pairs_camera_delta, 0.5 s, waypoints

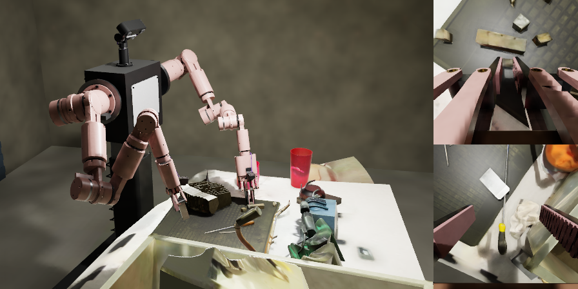R -108 223 1463, 29 92 26, 34 16 -93, 81. L 138 231 1889, 12 99 2, -93 12 -35, 14. Camera 885, 0 -94 -34

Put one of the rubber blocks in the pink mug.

R: position x=+0 y=+0 z=+0 | L: position x=+1 y=-102 z=+4 rotation rx=+5.0 ry=+9.2 rz=+4.6 grip=-14
